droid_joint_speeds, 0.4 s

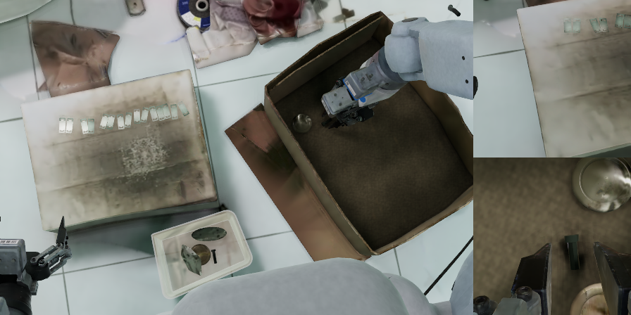R joints 5 56 -107 60 35 18 -30, 386 -219 26, -12 39 -91, 95 30 0, 26. L joints 128 -64 -50 -123 -26 6 11, 274 326 260, 81 -15 -56, -19 -98 0, 101. Camera 103 22 1440, 17 -3 -98, -19 -98 0

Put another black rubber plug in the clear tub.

[-0.04, 0.02, 0.01, -0.04, 0.01, -0.01, 0.01, 0.75, 0.00, 0.00, 0.00, 0.00, 0.00, 0.00, 0.00, 0.00]
